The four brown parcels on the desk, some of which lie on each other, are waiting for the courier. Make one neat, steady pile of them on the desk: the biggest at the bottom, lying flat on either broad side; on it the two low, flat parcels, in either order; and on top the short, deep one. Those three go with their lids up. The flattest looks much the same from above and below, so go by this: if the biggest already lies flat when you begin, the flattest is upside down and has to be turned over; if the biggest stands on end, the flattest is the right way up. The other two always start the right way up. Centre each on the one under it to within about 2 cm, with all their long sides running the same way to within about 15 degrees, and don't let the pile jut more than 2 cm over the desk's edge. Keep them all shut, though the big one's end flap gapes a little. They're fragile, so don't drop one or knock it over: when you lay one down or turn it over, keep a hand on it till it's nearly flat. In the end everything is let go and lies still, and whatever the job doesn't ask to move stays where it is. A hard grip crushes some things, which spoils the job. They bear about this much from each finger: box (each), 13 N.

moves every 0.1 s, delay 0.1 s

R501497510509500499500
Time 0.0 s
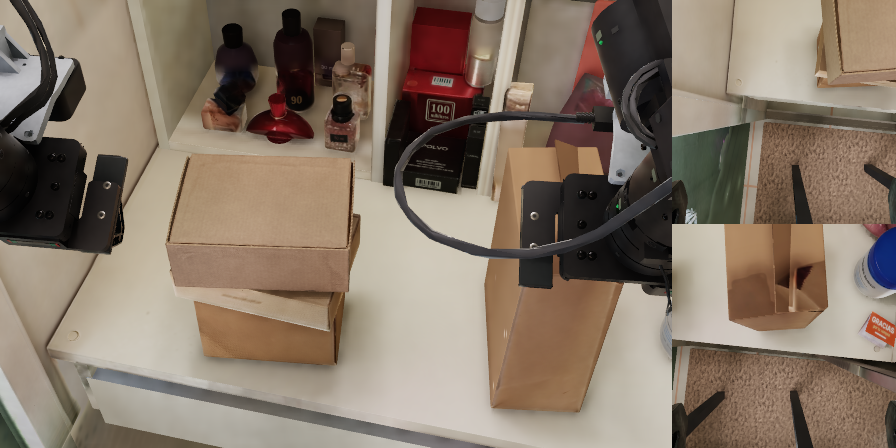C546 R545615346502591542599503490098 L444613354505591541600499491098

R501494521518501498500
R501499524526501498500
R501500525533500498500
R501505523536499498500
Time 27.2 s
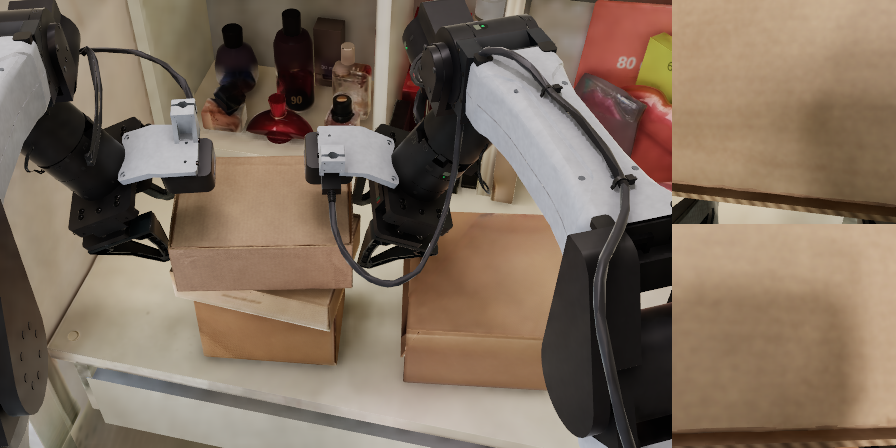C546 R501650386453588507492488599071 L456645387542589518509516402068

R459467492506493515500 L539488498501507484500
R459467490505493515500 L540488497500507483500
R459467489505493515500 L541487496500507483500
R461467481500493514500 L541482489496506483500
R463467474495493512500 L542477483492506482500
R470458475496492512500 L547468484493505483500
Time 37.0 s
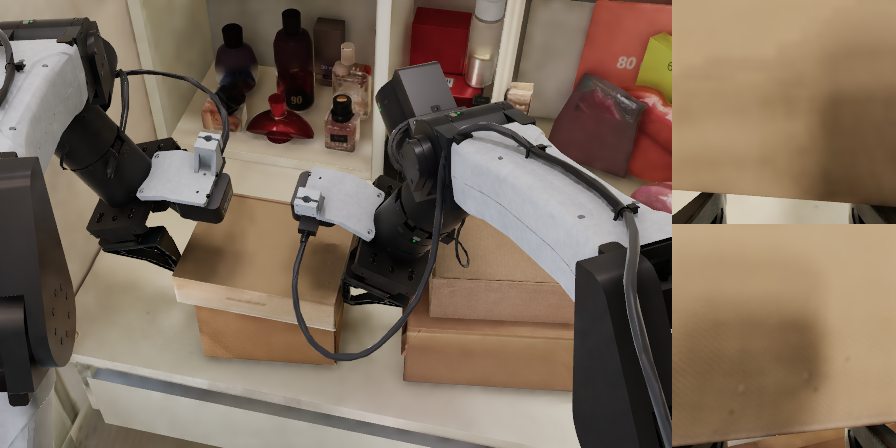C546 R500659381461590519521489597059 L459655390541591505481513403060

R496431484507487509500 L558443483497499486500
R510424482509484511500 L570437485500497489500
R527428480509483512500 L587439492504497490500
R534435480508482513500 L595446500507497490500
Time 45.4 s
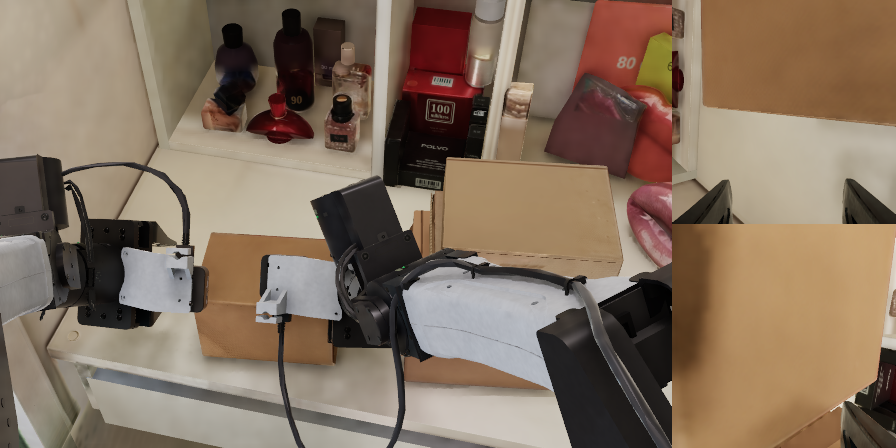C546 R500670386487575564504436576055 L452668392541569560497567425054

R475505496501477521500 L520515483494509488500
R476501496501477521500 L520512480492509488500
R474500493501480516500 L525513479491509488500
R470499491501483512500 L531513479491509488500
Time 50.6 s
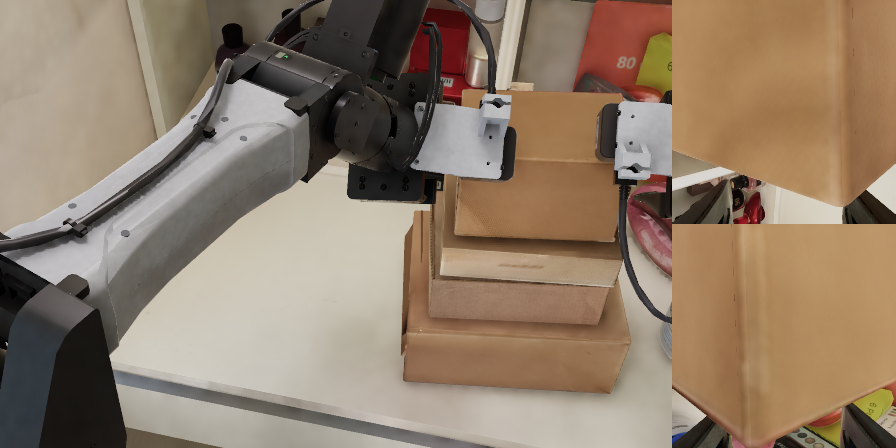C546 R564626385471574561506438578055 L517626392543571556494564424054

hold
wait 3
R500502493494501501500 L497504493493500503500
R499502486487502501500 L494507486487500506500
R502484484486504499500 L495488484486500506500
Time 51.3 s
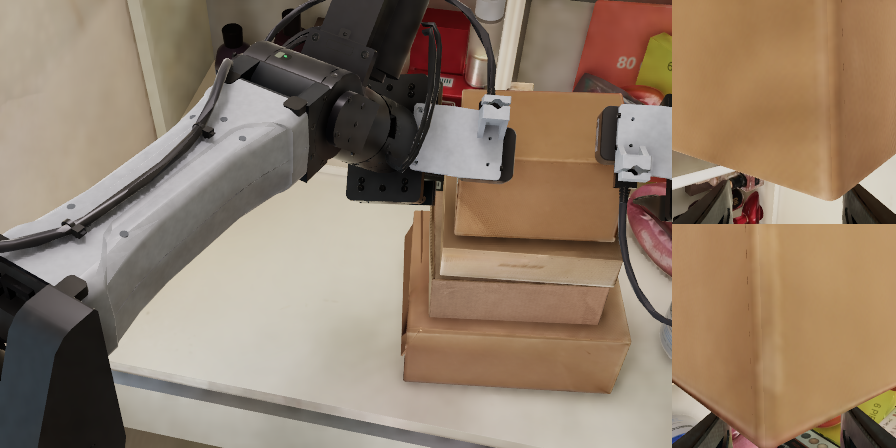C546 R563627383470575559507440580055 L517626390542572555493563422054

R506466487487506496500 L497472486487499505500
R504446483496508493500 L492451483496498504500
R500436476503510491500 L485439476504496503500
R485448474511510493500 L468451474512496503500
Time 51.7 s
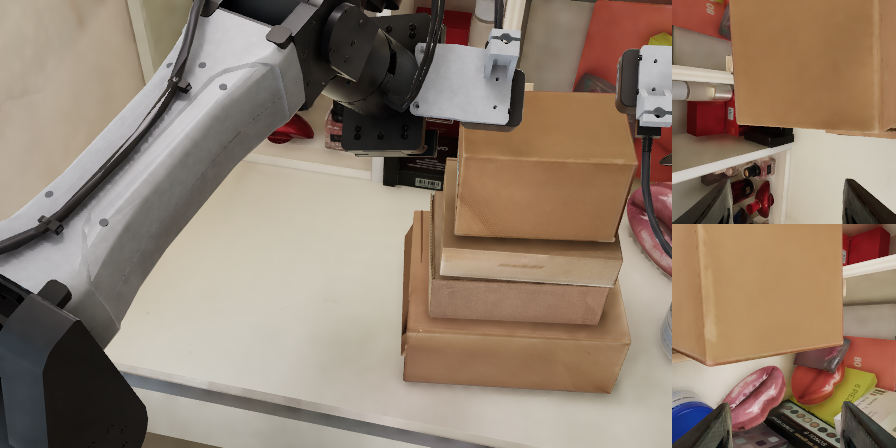C546 R565611381476577559508441580055 L515609389542573554493562422054

R472455477519508494500 L456459475519496501500
R461474476519505498500 L449476471518498500500
R460484482518503500500 L451484475516500499500
R469494491513503501500 L463493485512500499500
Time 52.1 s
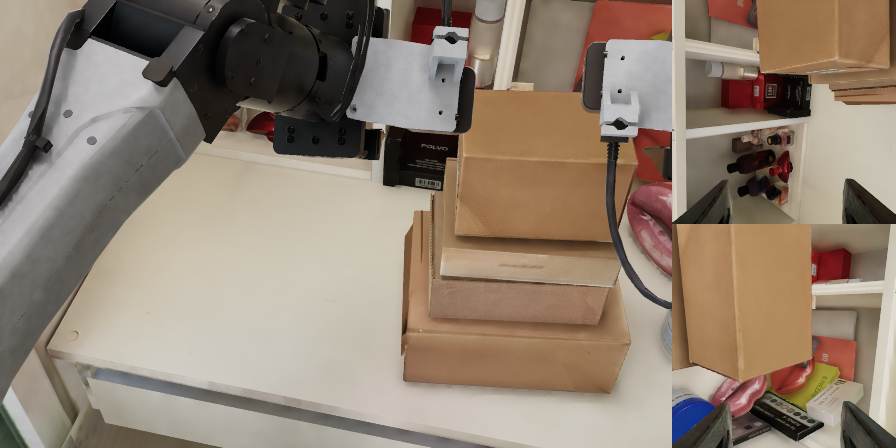C546 R553599369481569570505430571055 L501598377540565565495572431054

R477498498510503501500 L476500491508501500500
R489501504504503501500 L490507498502501501500
R495504505500501501500 L496512502497499503500
R500501507 L500510504497499502500
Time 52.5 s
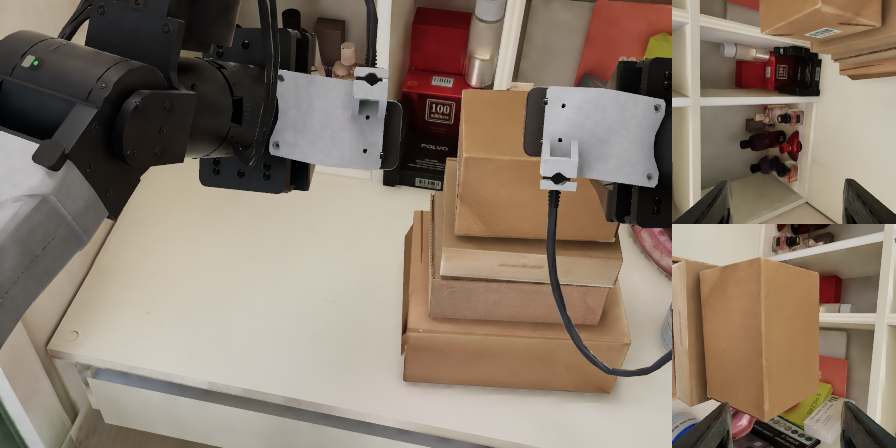C546 R544601364479565573505426567055 L492597372540560570496577436054

R500501507 L500509504497499502500
R500501507 L500509504497499502500
R500501507 L500509504497499502500
R500501507 L500509504497499502500
R500501507 L500509504497499502500
R501500507 L500509504497499502500
R501499505 L500507503498499502500
R500496504 L500503502
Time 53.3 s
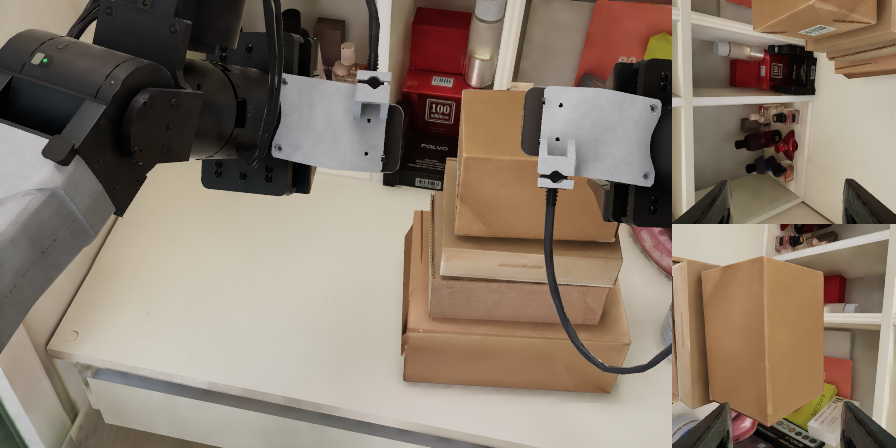C546 R544602365479566572505427568055 L492599373539562568495576435054

R500494502
R500495501
R501496501 L500498500
R501497500 L500498500
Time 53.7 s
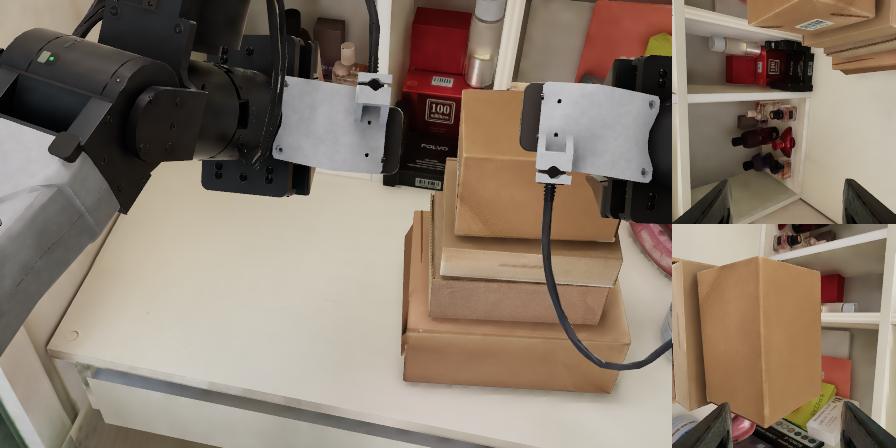C546 R544602366479565573506427568055 L491600373538562568495575434054

R500498500 L500498500
L501498500
L501498500
L500498500
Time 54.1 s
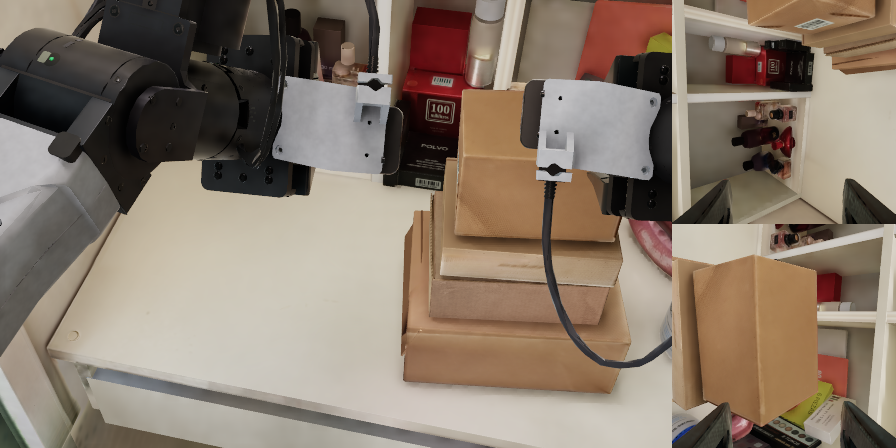C546 R545601366479565573506426567055 L491600373538562568495575434054

L500498500
L500498500
L501498500
L500498500
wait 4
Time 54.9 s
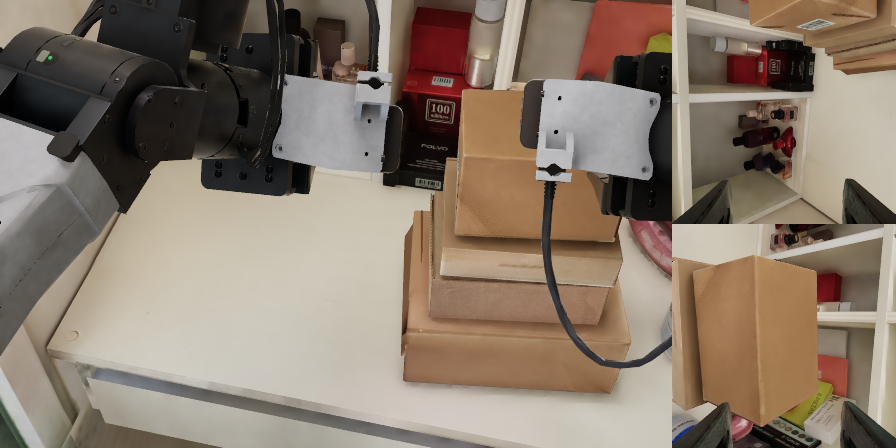C546 R545601366479565573506426567055 L491600373538562569495575434054

hold
hold
hold
hold
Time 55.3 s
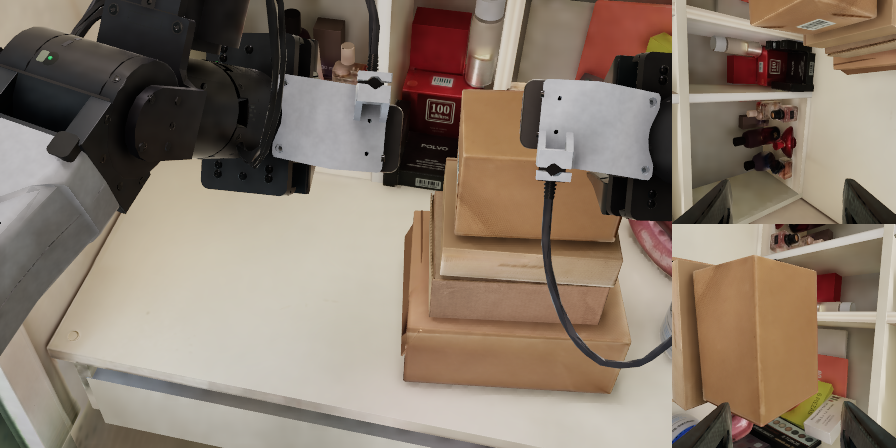C546 R545601366479565573506426567055 L491600373538562569495575435054

done
